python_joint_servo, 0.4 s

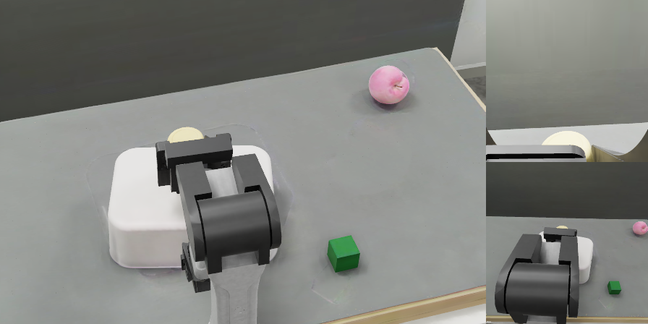R joints -24 90 15 86 1 1, 354 -158 162, 89 -41 18, -41 -91 -2, 58. Camera -399 288 971, 58 -43 -70, -60 -80 0
arm.servo_j([-0.418, 1.573, 0.255, 1.506, 0.009, 0.017])
arm.gripper.move(0.058)

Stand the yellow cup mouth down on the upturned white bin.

arm.servo_j([-0.418, 1.568, 0.256, 1.494, 0.010, 0.017])
arm.gripper.move(0.074)
